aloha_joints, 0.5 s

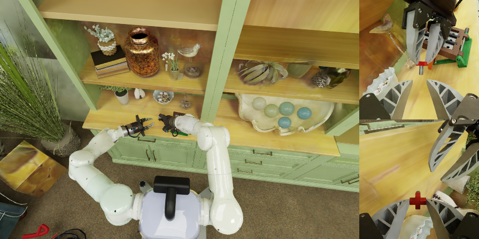R joints 20 -98 -72 -71 33 -12 -16, 597 139 113, 44 64 -63, 10 67 74, 22. L joints 20 -34 21 -64 -44 -46 -16, 578 197 112, 59 -78 -24, -71 -36 -60, 19. Camera -100 -33 1222, 54 3 -84, 7 -100 1
[0.341, -0.585, 0.362, -1.116, -0.772, -0.796, -0.275, 0.25, 0.346, -1.711, -1.261, -1.247, 0.575, -0.201, -0.283, 0.28]

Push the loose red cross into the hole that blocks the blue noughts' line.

[0.377, -0.576, 0.302, -1.117, -0.752, -0.782, -0.299, 0.25, 0.389, -1.660, -1.159, -1.447, 0.827, 0.036, -0.273, 0.00]
